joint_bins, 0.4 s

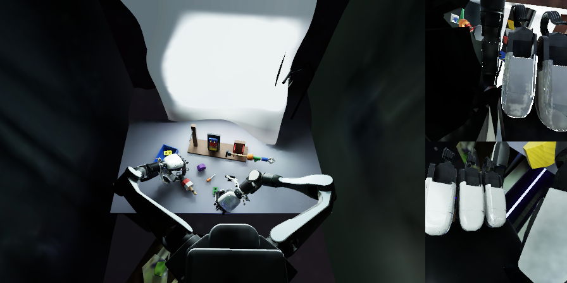R joints -33 -70 52 -112 52 -39, 247 19 61, 4 1 -100, 73 -68 3, 57, tips 41 117 75, 45 35 81, 22 79 11, 36 77 -2, 48 77 -19. L joints 69 -60 86 31 -64 19, 363 250 25, -40 -49 -77, 75 -66 3, 24, tips 20 -98 80, 21 -47 81, 16 -73 18, 32 -72 8, 49 -71 -4. Camera -127 50 1248, 51 3 -86, 6 -100 0

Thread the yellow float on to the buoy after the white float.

123 131 127 132 132 127 174 128 128 128 128 127 128 128 128 128 128 128 128 128 128 128 128 128 128 128 128 128 27 128 128 128 128 128 128 128 128 128 128 128 128 128 128 128
